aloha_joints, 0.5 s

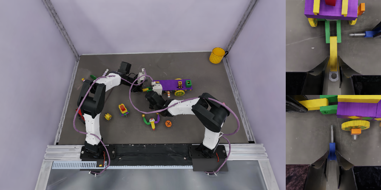R joints 52 104 52 7 28 37, 308 -9 26, 73 20 -65, 14 -98 -15, 11. L joints -20 117 79 -23 44 53, 397 58 40, 7 -77 -63, -100 -9 0, 14. Camera -162 12 954, 49 4 -87, 0 -100 -4
[-0.353, 2.050, 1.379, -0.405, 0.774, 0.925, 0.15, 0.910, 1.818, 0.902, 0.117, 0.488, 0.638, 0.13]

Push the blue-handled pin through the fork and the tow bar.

[-0.353, 2.050, 1.379, -0.404, 0.774, 0.925, 0.00, 0.908, 1.806, 0.910, 0.158, 0.496, 0.642, 0.00]
